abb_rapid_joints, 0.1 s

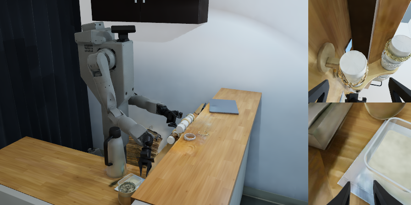R joints -12 5 -37 83 -16 -29 -48, 515 -618 39, 19 -76 -62, -97 -25 1, 30. L joints -4 11 -27 -101 103 9 -11, 550 -58 136, 78 -61 -15, 17 -2 99, 78. Torso joints -65. Base. Head -60 42. Camera 1038 -1832 960, -33 88 -34, 93 36 0
T_ROB_R: MoveAbsJ [-12.5,4.7,-36.7,83.1,-16.2,-29.0,-47.6], vmax, fine, tool0;
T_ROB_R: g_MoveTo 29.9;
T_ROB_L: MoveAbsJ [-4.3,10.5,-26.7,-100.9,102.7,9.3,-11.2], vmax, fine, tool0;
T_ROB_L: g_MoveTo 78.1;
Set_torso [-65.0];
Set_base [0.0,0.0,0.0];
Set_head [-59.7,41.7];

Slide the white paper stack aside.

T_ROB_R: MoveAbsJ [-12.7,4.3,-36.7,82.3,-16.2,-28.6,-47.3], vmax, fine, tool0;
T_ROB_R: g_MoveTo 29.8;
T_ROB_L: g_MoveTo 79.8;
